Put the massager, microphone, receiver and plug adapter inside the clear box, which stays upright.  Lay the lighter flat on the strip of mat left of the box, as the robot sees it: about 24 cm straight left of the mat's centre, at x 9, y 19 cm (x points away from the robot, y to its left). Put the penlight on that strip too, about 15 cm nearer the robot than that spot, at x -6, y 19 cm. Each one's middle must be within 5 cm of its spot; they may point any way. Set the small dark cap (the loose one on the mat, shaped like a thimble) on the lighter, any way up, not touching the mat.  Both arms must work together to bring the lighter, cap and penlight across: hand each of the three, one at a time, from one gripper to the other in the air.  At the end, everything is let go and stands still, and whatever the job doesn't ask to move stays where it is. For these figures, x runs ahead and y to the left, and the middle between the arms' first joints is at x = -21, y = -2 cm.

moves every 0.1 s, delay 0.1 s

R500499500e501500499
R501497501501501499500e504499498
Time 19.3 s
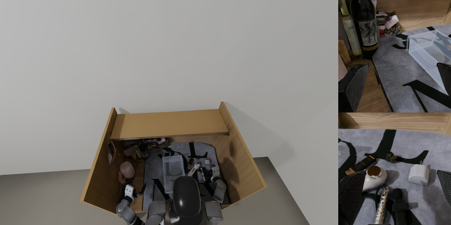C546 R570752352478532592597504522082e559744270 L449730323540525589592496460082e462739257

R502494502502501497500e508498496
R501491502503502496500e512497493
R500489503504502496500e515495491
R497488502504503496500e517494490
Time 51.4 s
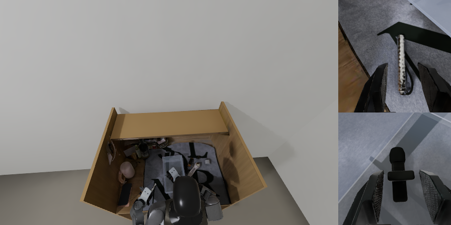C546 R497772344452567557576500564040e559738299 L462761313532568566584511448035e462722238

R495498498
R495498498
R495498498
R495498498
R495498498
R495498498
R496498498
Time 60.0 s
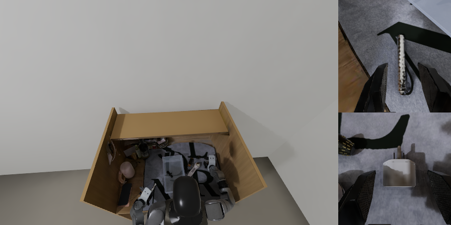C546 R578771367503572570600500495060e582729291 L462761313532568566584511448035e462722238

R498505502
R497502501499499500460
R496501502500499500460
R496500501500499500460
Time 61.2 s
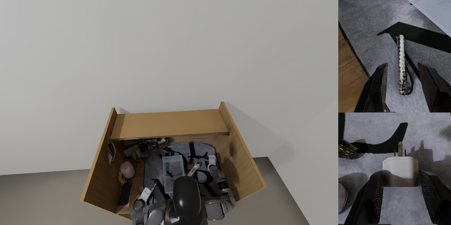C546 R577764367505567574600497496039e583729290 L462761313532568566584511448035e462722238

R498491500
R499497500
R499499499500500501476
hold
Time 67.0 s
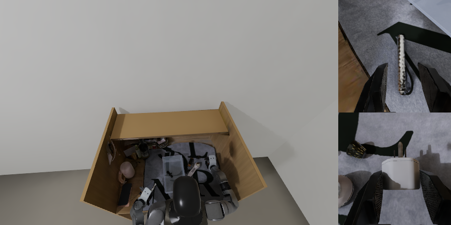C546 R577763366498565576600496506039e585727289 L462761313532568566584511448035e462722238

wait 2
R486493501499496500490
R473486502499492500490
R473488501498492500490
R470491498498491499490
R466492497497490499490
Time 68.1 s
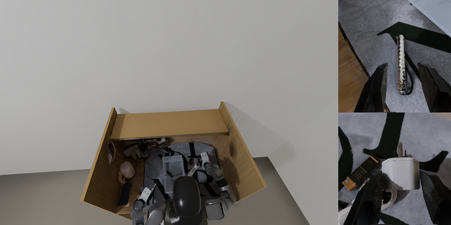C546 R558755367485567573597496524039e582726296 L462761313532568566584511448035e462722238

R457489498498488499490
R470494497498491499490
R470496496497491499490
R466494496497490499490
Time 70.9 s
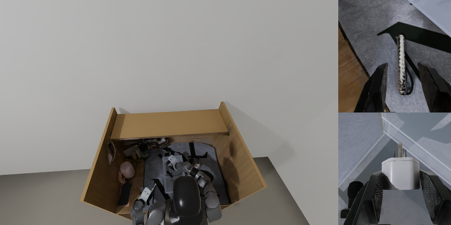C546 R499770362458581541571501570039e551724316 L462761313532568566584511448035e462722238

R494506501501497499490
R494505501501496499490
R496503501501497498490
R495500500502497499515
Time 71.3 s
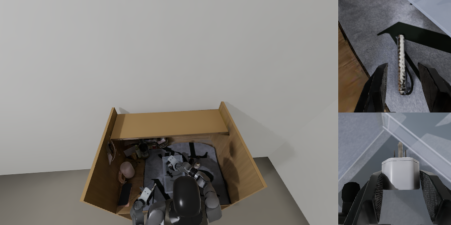C546 R499772362457581540570501572040e550724316 L462761313532568566584511448035e462722238

R497500500501498498515
R496500499501498499512
R497500499
R496499499
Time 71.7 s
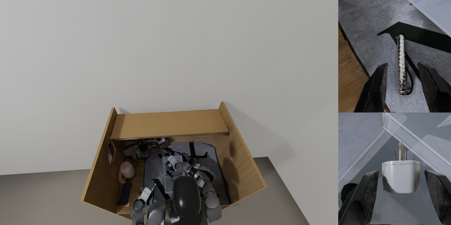C546 R498772362457581540570501572052e550723316 L462761313532568566584511448035e462722238

R496499499
R496499499
R496499499
R497499499
R497499499
R496499499
R497500499
R497500499
R497500499
R497500499
R497500499
R497499499
R498499500
hold
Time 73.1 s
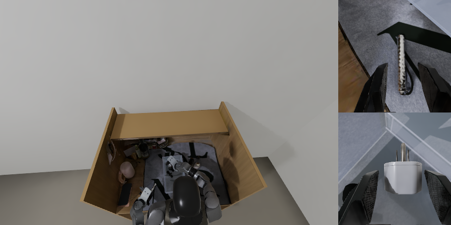C546 R498772362457581540569500572052e550723316 L462761313532568566584511448035e462722238

hold
hold
R499498501
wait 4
R501489499502503502500
R502477499504507504500
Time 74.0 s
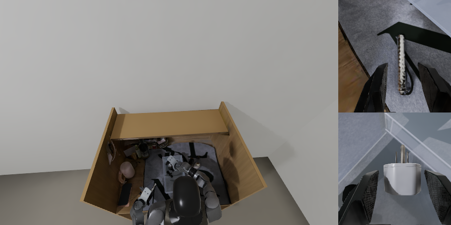C546 R498770362458580543570499571052e551725315 L462761313532568566584511448035e462722238

R505464496506512508500
R510457496508515510500
R516457496509517511500
R521459496509518510500
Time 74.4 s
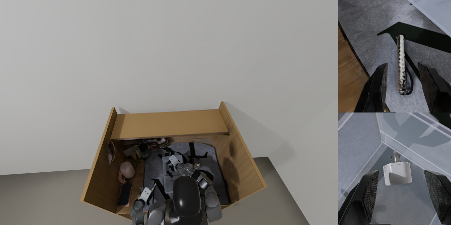C546 R501759361459572556580499560052e555728312 L462761313532568566584511448035e462722238

R527467495508519509500
R529472495508520509500
R531480495506521508500
R532485495505521507500
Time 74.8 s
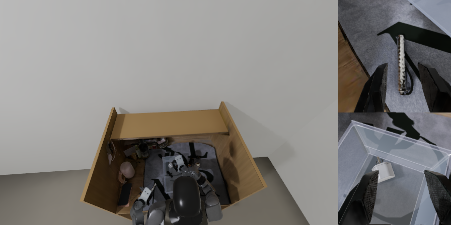C546 R514750359472562573594502535052e559735303 L462761313532568566584511448035e462722238

R533490494504522507500
R532493493503521507500
R532497493502522507500
R533500494502522506500
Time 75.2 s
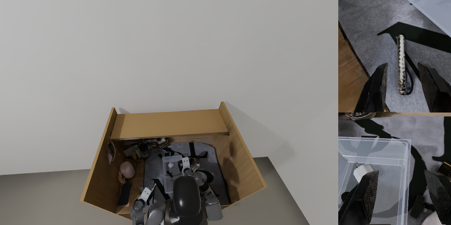C546 R524748357486559580599507512052e560739296 L462761313532568566584511448035e462722238

R534504494501523506500
R534506493501523505500
R532511493500522505500
R529514493499521504500
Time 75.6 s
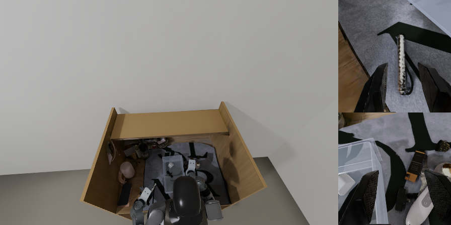C546 R536750355505558581598513485052e560742289 L462761313532568566584511448035e462722238

R520511495499515503500
R516512495498512503500
R514514495497511502500
R513515494497510502500e490504487
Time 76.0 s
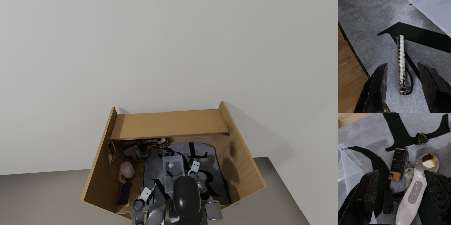C546 R543754354518560578593516466052e558744284 L462761313532568566584511448035e462722238

R510513494498509501500e490503488
R509511495498506501500
R506509496498505500500
R504509496498504501500
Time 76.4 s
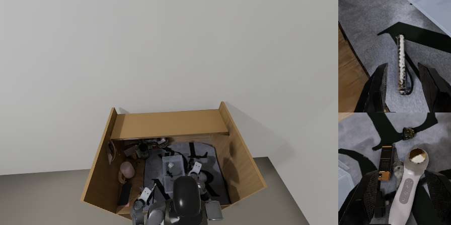C546 R546757354524561576589517458052e556744282 L462761313532568566584511448035e462722238

R504510495498505501500
R504511495498505501500
R503510495498504501500
R501507495
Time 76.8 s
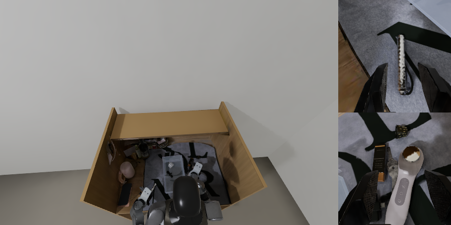C546 R548759353528562573587517453052e555744281 L462761313532568566584511448035e462722238

R499505496
R498503496
R498503496
R498503496
R497503496
R497503496
R498503496
R498503496
R498503496
R498503496
R497503496
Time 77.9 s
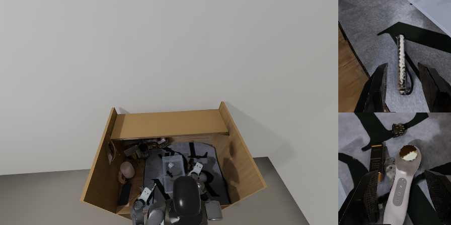C546 R548760353528563572586517452052e555744281 L462761313532568566584511448035e462722238

R497501497
R498500499
R498501499
R498501499
R498501499
R498501498
R499501499
R499501499
R499501499
R498501498
R498501499
R499501499
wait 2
R499512501497500500500
R499524503493500500500
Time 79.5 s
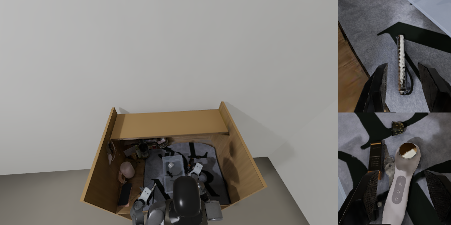C546 R548761352528564572586517452052e555744281 L462761313532568566584511448035e462722238

R500528504491500499500
R500526505492500500500
R501519504495500500500
R501513502496500500500
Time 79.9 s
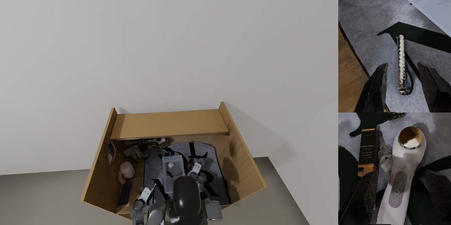C546 R548770354528570566587512451052e554744282 L462761313532568566584511448035e462722238

R502507502
R502504502
R500502501500500500460
R500500501500500500460
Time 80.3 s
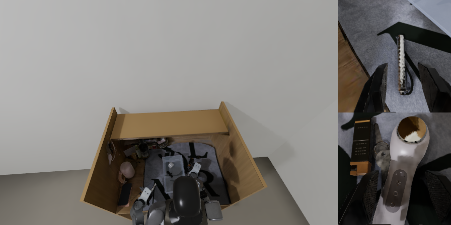C546 R548773354527572564587511451039e554744283 L462761313532568566584511448035e462722238

R501499501500500500461
R500500501500500500470
R500500501500500500470
R500499501500500500470
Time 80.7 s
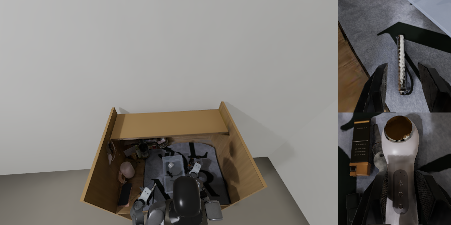C546 R548773354528571564586511451030e554744283 L462761313532568566584511448035e462722238

R500487501504500500490
R500476500507500500490
R499470501509500501490
R498472500508499501490
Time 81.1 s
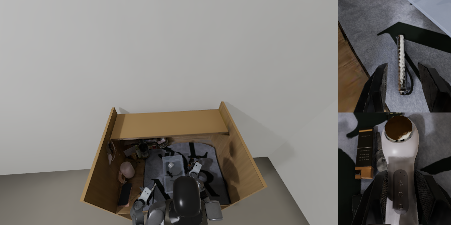C546 R549767354529567568586514451030e555744282 L462761313532568566584511448035e462722238

R497483500505499501490
R497492500
R498498500
R498499500
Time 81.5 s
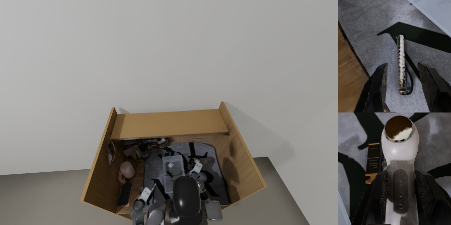C546 R549762354528564571586516452030e555744282 L462761313532568566584511448035e462722238

R498499500
R498499500
R498499500
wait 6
R495488501502495500490
R489475503504490500490
R481463504507484500490
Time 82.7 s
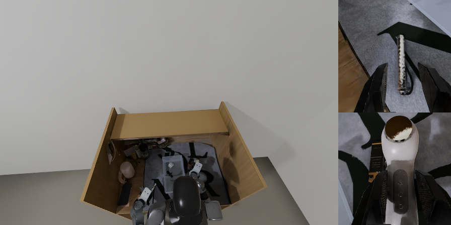C546 R545757355522562575590518460030e556744284 L462761313532568566584511448035e462722238

R477458504508481500490
R471465501507482499490
R466473499505483499490
R466481498503486498490
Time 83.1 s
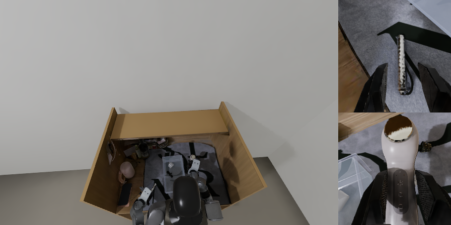C546 R537745356508555583596519479030e556743288 L462761313532568566584511448035e462722238

R463492495502487497490e484500505
R461502492501488496490e482501499
R462507491502489494490
R467517489500491492490
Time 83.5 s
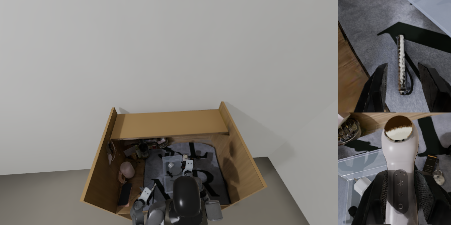C546 R523743354496553585599516495030e552743289 L462761313532568566584511448035e462722238

R469524487499492492490
R470528487498493492490
R475530489498494493490
R482530491498496494490
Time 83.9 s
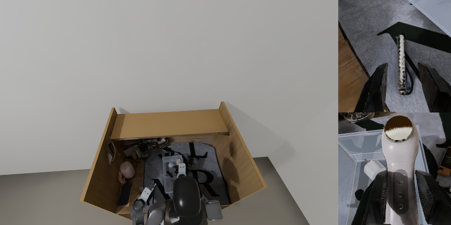C546 R512752350492555583600507506030e550743288 L462761313532568566584511448035e462722238

R488528493498498495490
R491523496499499496490
R494518497499499497490
R496514498
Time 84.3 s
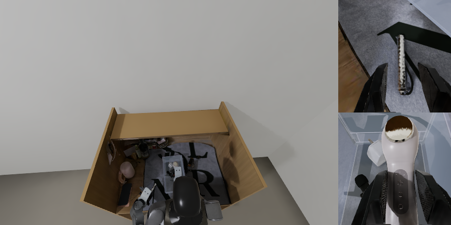C546 R509761348492558581600501509030e549744286 L462761313532568566584511448035e462722238

R498512499499500499490
R500511500499501498490
R501510501
R501509501499501499490
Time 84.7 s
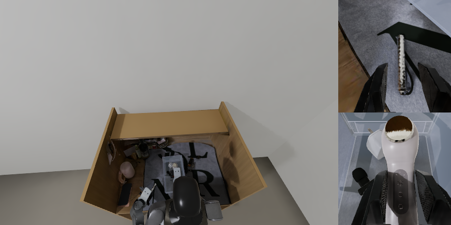C546 R508765347493559580600499509030e549744286 L462761313532568566584511448035e462722238

R500508500
R500508500499501499490
R500505500499501499514
R500502501500501499510
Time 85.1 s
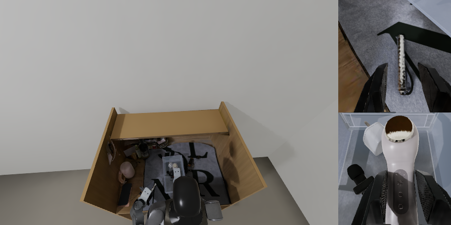C546 R508768347494561579600499509035e549744286 L462761313532568566584511448035e462722238

R499499501501500500508
hold
hold
hold
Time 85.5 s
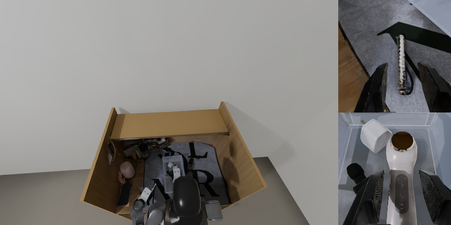C546 R508768347494561579600499509040e549744286 L462761313532568566584511448035e462722238

hold
hold
hold
hold
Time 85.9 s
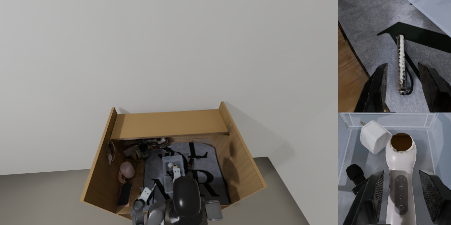C546 R509768348494560580600498509040e549744285 L462761313532568566584511448035e462722238

R501485496502499501500
R501469492504499503500
R510453498506498505500
R519448507505498506500
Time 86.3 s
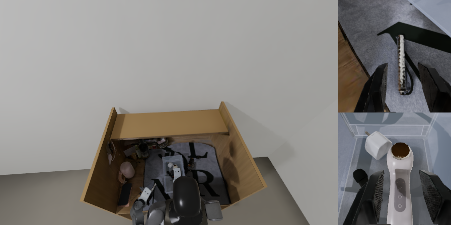C546 R510756347491555583599501510040e551743286 L462761313532568566584511448035e462722238

R529461516503499505513
R532478518500500504513
R536490519498502503507
R524493513498501503500
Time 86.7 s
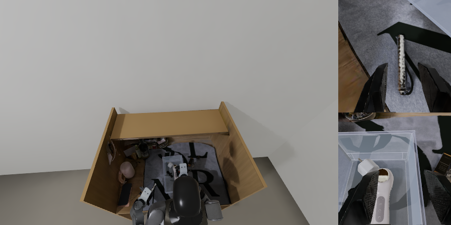C546 R520748353490553584600504509052e555743289 L462761313532568566584511448035e462722238

R524499513497502503500
R529504515496502503500
R537507519495503502500
R526505514496502502500
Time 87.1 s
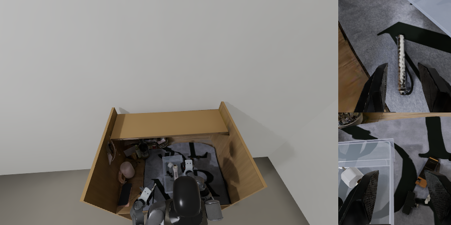C546 R531749358491556582600507505052e560741291 L462761313532568566584511448035e462722238

R519513512496501502500
R517520511495501502500
R520522512495502501500
R519520510496503500500
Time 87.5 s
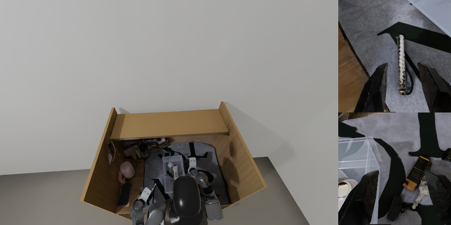C546 R536755362490561579599510505052e564740292 L462761313532568566584511448035e462722238

R515515508497503500500
R510512506498503500500
R506511505
R505509504499502500500
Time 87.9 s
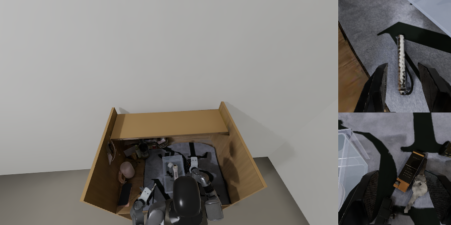C546 R538760363491563577599510503052e565740292 L462761313532568566584511448035e462722238

R504509504
R504508503498501500500
R504508503
R503507503498501500500
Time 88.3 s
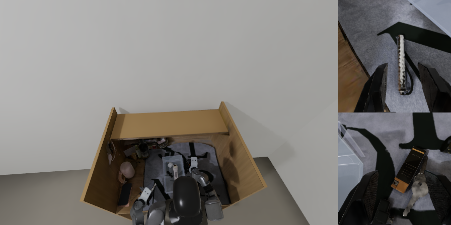C546 R539763363491565576599510502052e565740292 L462761313532568566584511448035e462722238

R503504504
R503501503
R503498503
R503497503
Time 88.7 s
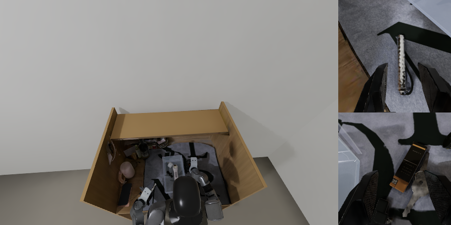C546 R539765364492566575599510502052e565740292 L462761313532568566584511448035e462722238

R503497503
R503497503
R503497503
R502497503
R503498502
R502498501
R502499501
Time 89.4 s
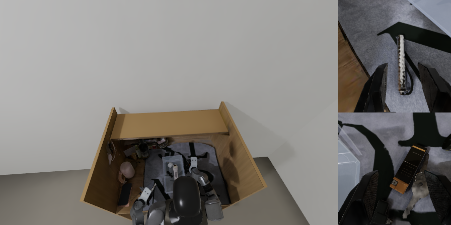C546 R539765364492565575599510502052e565740292 L462761313532568566584511448035e462722238

R502499501
R502499501
R502499501
R502499501
R502499501
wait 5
R501505502498504497500
R502510505496508494500
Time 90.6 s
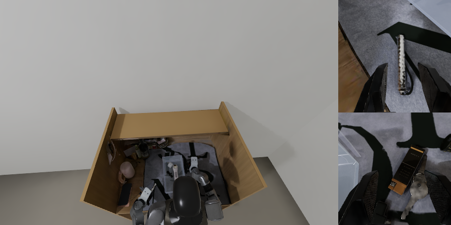C546 R539765365493565575600510500052e564740293 L462761313532568566584511448035e462722238

R504516507494511492500
R505518507493511491500
R504517505493510492500
R504515504494509492500
